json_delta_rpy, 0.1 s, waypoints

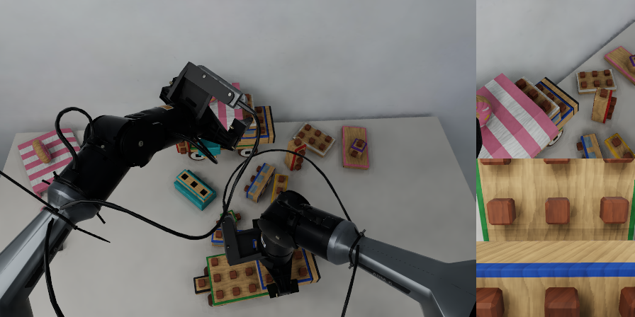R 214 -59 103, 0 1 -100, 99 14 0, 95. L 418 22 331, 65 -55 -52, -68 -73 -8, 99. Camera 14 15 800, 54 -3 -84, -5 -100 0

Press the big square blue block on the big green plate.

{"right": {"position": {"x": 0.7, "y": -1.2, "z": 0.0}, "rotation": {"roll": 0.8, "pitch": -0.5, "yaw": -0.2}, "grip": 0.55}, "left": {"position": {"x": 0.4, "y": -0.4, "z": 0.3}, "rotation": {"roll": 0.1, "pitch": 0.0, "yaw": -0.1}, "grip": 1.00}}
